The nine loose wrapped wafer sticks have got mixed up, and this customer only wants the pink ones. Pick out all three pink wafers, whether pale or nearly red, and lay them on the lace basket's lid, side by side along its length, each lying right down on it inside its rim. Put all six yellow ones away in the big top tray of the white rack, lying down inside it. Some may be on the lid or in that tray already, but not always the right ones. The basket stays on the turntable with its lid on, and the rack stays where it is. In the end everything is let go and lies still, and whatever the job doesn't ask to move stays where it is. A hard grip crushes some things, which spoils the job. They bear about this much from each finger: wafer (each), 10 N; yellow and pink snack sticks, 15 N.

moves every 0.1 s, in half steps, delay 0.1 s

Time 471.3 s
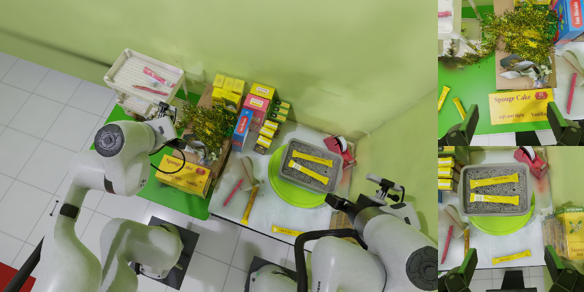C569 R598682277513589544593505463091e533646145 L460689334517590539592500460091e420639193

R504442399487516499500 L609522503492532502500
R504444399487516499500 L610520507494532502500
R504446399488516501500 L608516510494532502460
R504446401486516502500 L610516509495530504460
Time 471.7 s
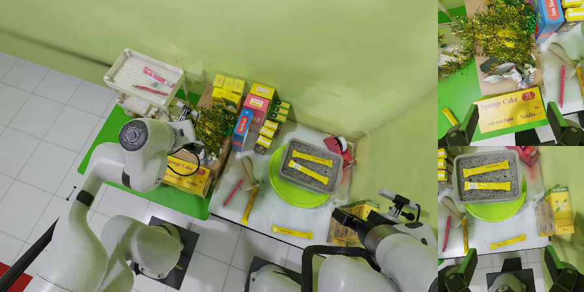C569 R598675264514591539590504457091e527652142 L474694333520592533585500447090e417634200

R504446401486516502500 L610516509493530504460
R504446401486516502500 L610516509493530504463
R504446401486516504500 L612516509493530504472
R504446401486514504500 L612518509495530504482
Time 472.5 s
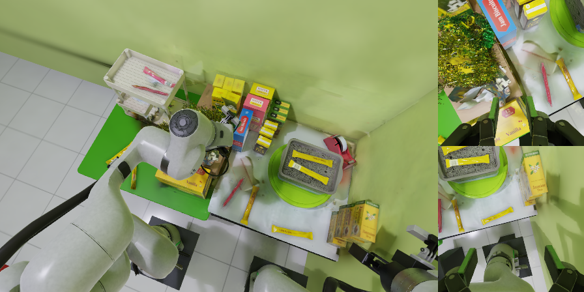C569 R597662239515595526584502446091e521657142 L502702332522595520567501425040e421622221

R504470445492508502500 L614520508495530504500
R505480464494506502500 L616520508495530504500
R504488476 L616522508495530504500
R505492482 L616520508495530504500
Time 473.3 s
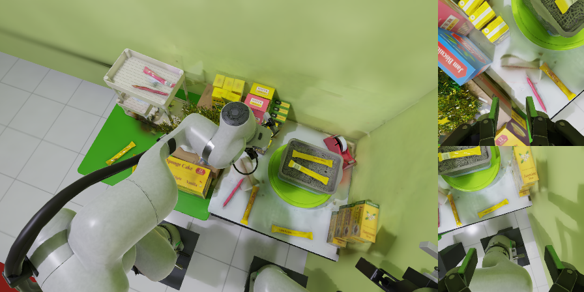C569 R597658231515596523582501443091e520657143 L529710331519598510543501410040e437615242

R503496497 L613522504495530505500
L613522504496530507500
L611522503496530507500
L609522503496532509500
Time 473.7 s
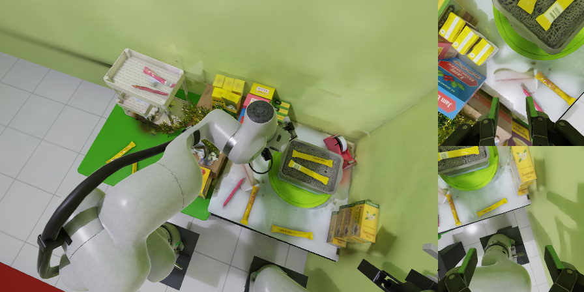C569 R598657230515596522582501442091e519656144 L544714331518598506530500404040e446616252

L605522504497532511500
L604522507497532513500
L604522507497532513500
L605522506499532513500
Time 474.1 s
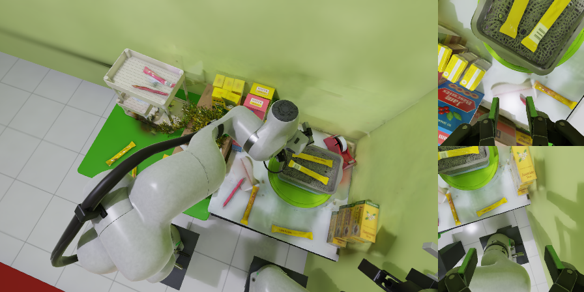C569 R598657230514597522582501442091e520656144 L558718330515599502515500401040e457618261

L605522506499532513500
L605522506499532513500
L605522506499530513500
L606522508499530513500
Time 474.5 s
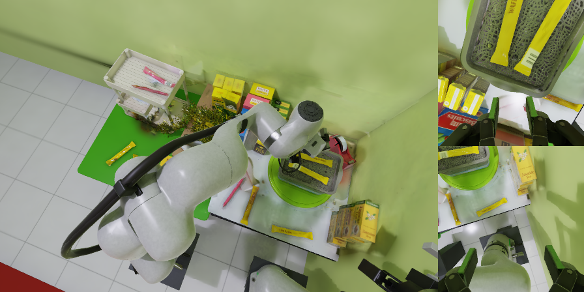C569 R598657230514597522582501442091e520656144 L572722330510600500501500400040e468624269

L608522508501530512500
L604520507501530510500
L581514509500524508500
L571512508500520508500
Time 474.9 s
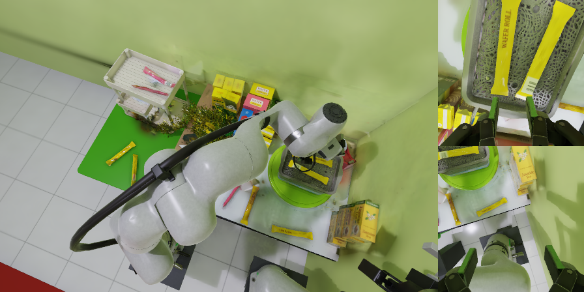C569 R598657230514597522582501442091e520656144 L586726330505600499487500401040e479631275

L559508511502518508500
L554504508502518508500
L550504507502516506500
L539502506502512506500
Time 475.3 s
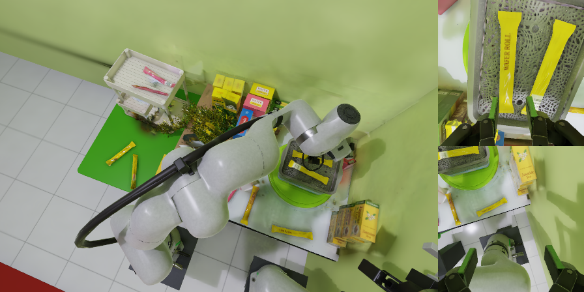C569 R598657230515597522582501442091e519656144 L593728330503600499479500402040e486638279

L533500506502510506500
L528500505502510506500
L526498503501510504500
L526498503503510503500
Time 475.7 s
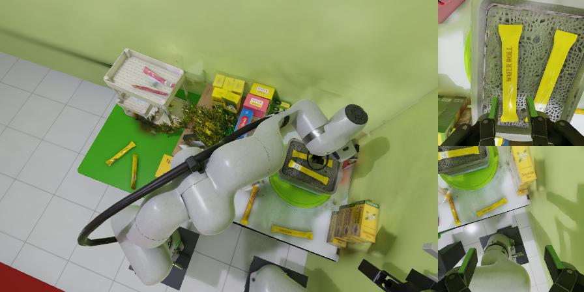C569 R598657230515596522582501442091e519656144 L598729330501600499476499403040e490642280

L525498501503510503500
L523498502502508506500
L517496502501506504500
L513496503501506504500
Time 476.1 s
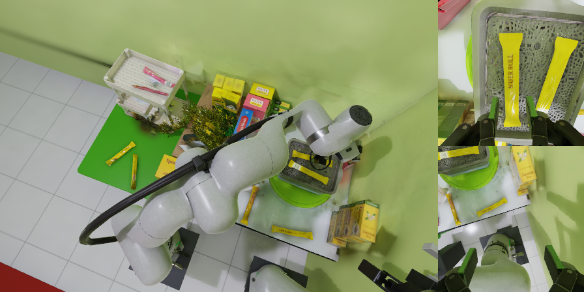C569 R598657230515596522582501442091e519656144 L600730330501600499473500404040e492645281

L507496504
L505494503
L502492501
L502492499
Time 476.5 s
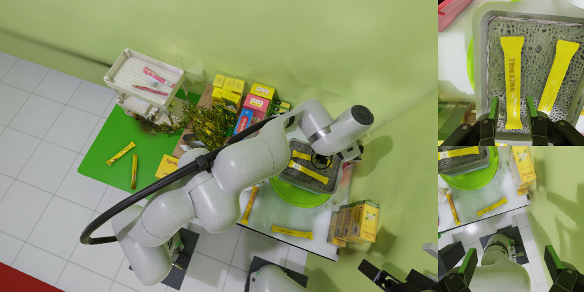C569 R598657230515596522582501442091e519656144 L601730331500600499472499404040e493646281

L502494499
L502496499
hold
hold
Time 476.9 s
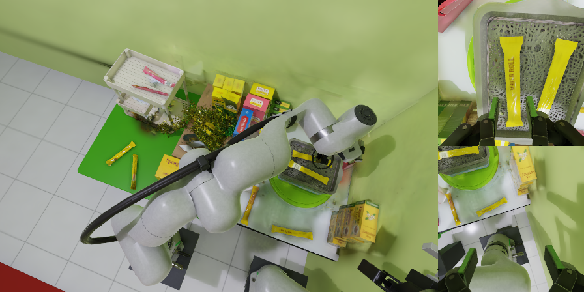C569 R598657230515597522582501443091e519656144 L602729331499600500471500404040e494647281

hold
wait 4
L499512498
L499526496
L499538496
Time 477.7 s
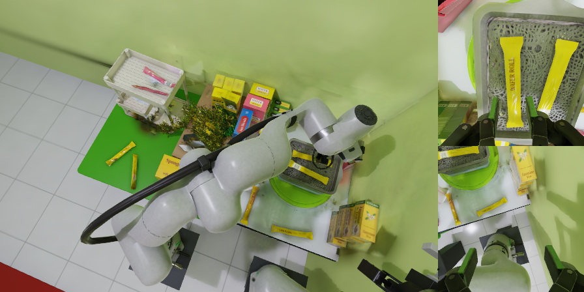C569 R598657230514597522582501443091e519656144 L602730331499600500471500404040e494647281

L498544494
L499536496
L501530498
L501526498
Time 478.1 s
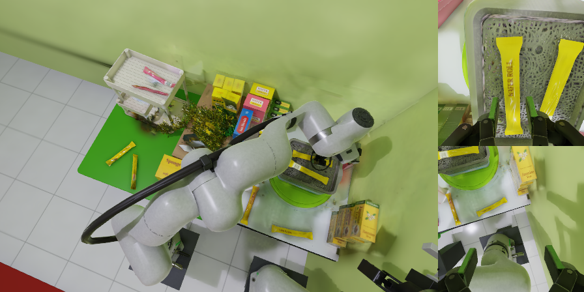C569 R598657230514597522582501443091e519656144 L601734330497600499470498404040e495649282

L502524499
L502526499
L502524499
L502524501
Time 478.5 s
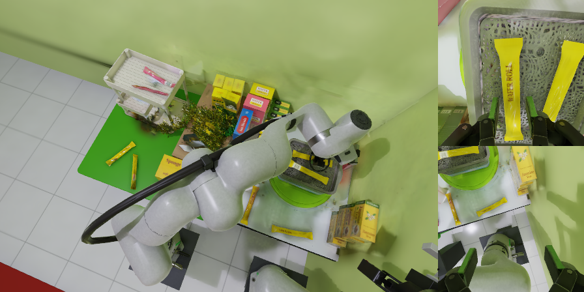C569 R598657230515597522582501443091e519656144 L601737330497600499470498405040e495649282

L502524501
L502522501
L502518501
L501514502
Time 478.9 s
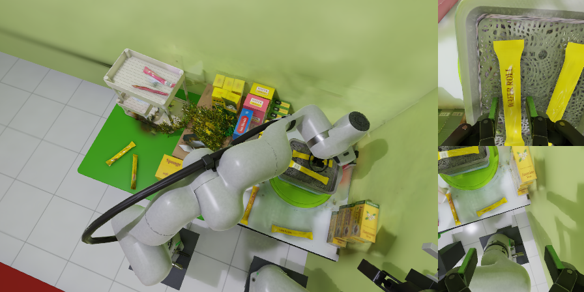C569 R598657230515596522582501443091e519656144 L601740330497600499470498405040e496650283

L501510502
L500508500
L500506500
L500506500
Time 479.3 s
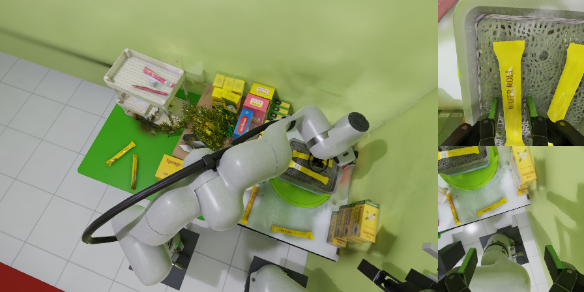C569 R598657230515596522582501443091e519656144 L602740330498600499470498405040e496650283

L498504501
L494504500
L491504498
L491504498
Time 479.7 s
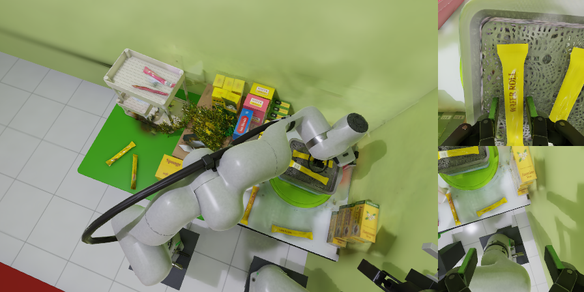C569 R598657230515596522582501443091e519656144 L603741330500600500470500405040e496650282

L491504498
L491504498
L494504500
L496504501
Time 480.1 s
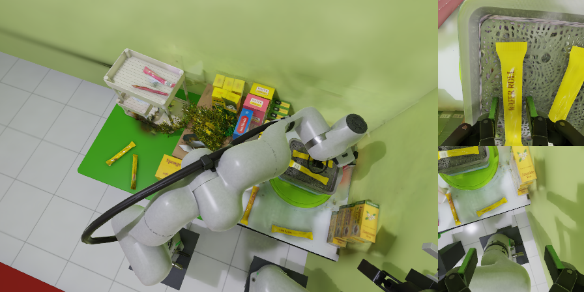C569 R598657230515596522582501443091e519656144 L602741330500600500471500404040e495649282

L496504501
L499504502
L499504502500500500483
L499504502500500500483
